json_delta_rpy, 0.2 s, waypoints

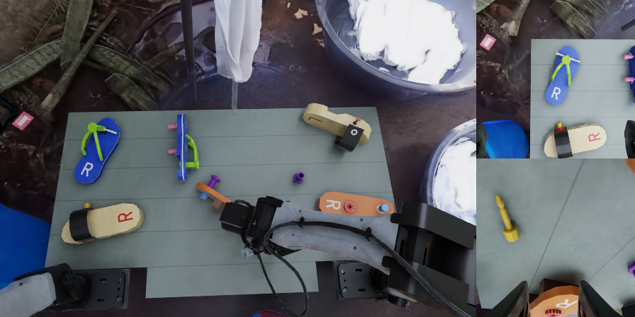R 121 -142 153, 12 -36 -92, 95 30 1, 35. L 277 381 460, 47 0 -88, 2 -100 1, 98. Camera 55 3 883, 31 -3 -95, -3 -100 2

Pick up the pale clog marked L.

{"right": {"position": {"x": 43.7, "y": -0.8, "z": 22.3}, "rotation": {"roll": 6.0, "pitch": 0.0, "yaw": -4.0}, "grip": 0.44}, "left": {"position": {"x": 0.0, "y": 0.0, "z": 0.1}}}
